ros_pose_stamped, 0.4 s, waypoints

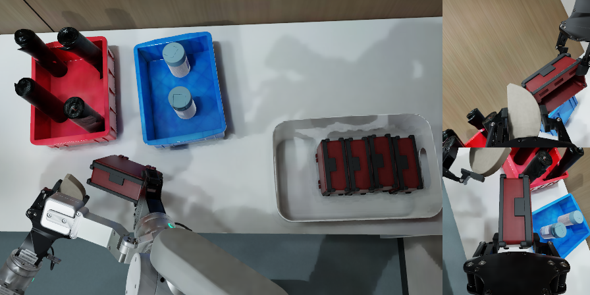R 546 1 212, 51 38 -77, 86 -30 42, 46. L 536 140 195, 81 -55 20, -44 -79 -43, 45. Camera 459 -194 861, 25 10 -96, 4 -100 -9
right_pose: {position: {x: 0.5463, y: 0.0014, z: 0.2123}, orientation: {x: 0.731, y: 0.593, z: 0.339, w: 0.012}}
right_gripper: {position: 0.0460}
left_pose: {position: {x: 0.5357, y: 0.1404, z: 0.1948}, orientation: {x: 0.547, y: -0.319, z: 0.772, w: 0.057}}
left_gripper: {position: 0.0455}

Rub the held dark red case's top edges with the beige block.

right_pose: {position: {x: 0.5474, y: -0.0007, z: 0.2145}, orientation: {x: 0.734, y: 0.590, z: 0.335, w: 0.007}}
right_gripper: {position: 0.0412}
left_pose: {position: {x: 0.5328, y: 0.1371, z: 0.1934}, orientation: {x: 0.538, y: -0.319, z: 0.778, w: 0.051}}
left_gripper: {position: 0.0413}
